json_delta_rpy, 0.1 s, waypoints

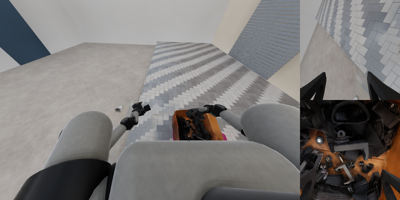R 442 -308 326, -3 20 -98, 99 17 1, 89. L 535 119 408, 87 -34 -35, -47 -41 -78, 55. Base. Camera 64 59 964, 69 -1 -72, 0 -100 0

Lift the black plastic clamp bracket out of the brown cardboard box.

{"right": {"position": {"x": -0.7, "y": 7.1, "z": -8.9}, "rotation": {"roll": -0.4, "pitch": 0.5, "yaw": 2.7}}, "left": {"position": {"x": 0.0, "y": 0.0, "z": -0.2}, "rotation": {"roll": 0.0, "pitch": 0.1, "yaw": 0.0}, "grip": 0.63}, "base": {"forward": -0.2, "left": -0.5, "turn_left": 0.0}}
